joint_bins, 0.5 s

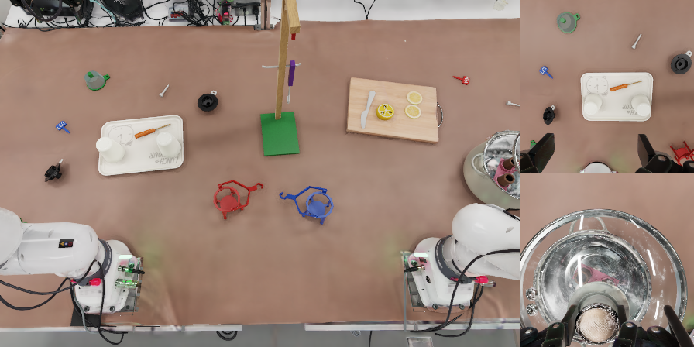R joints -30 -29 -20 -146 -9 118 53, 255 -824 270, -1 3 -100, -100 8 1, 43. L joints 1 1 -6 -85 2 81 -8, 526 511 479, -10 4 -99, 9 -100 -5, 84. Camera -92 24 1045, 36 1 -93, 0 -100 -1

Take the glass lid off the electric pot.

116 135 110 141 123 124 120 9 128 128 128 128 128 128 128 255
